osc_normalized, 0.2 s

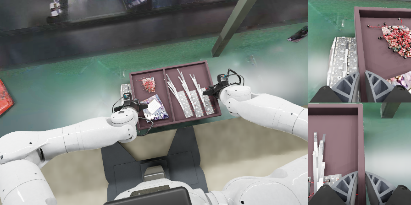R 395 -359 84, 52 -1 -85, -1 -100 1, 10. L 400 31 85, 57 -13 -81, -7 -99 11, 13. Camera 145 -25 958, 25 -4 -97, -18 -98 0

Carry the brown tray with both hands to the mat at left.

[0.006, 0.187, -0.003, 0.000, 0.000, 0.000, 1.00, 0.006, 0.187, 0.001, 0.000, 0.000, 0.000, 1.00]
